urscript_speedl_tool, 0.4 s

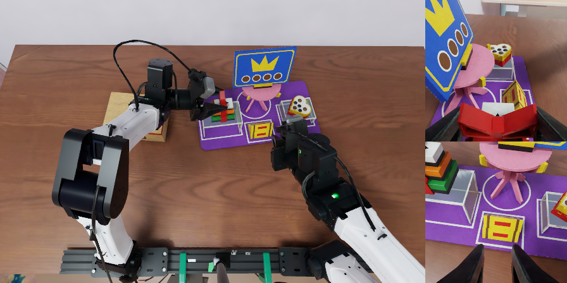R 180 622 245, -21 58 79, 97 0 26, 22. L 30 622 357, 96 25 14, 15 0 -99, 50. Camera 793, 1 94 35, 100 -1 0

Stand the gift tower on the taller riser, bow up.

speedl(in_tool([0.000, 0.000, 0.000, 0.00, 0.00, 0.00]), a=5) # right
rq_move(195) # right
speedl(in_tool([0.002, 0.003, -0.001, 0.00, 0.00, 0.00]), a=5) # left
rq_move(212) # left
